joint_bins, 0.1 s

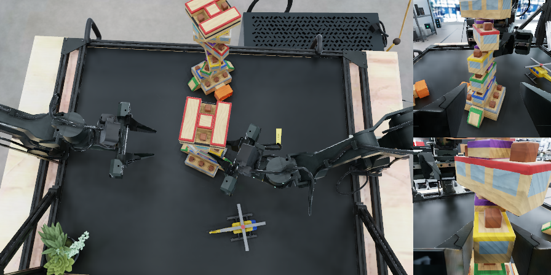R joints 17 102 35 56 39 6, -15 -22 144, 38 91 -14, 92 -39 0, 31. L joints -6 53 10 33 -7 1, -14 143 168, 0 -98 -18, -100 0 -2, 56. Camera -223 -13 959, 28 2 -96, 5 -100 0

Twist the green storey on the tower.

128 128 128 128 128 128 0 135 143 132 139 142 129 185
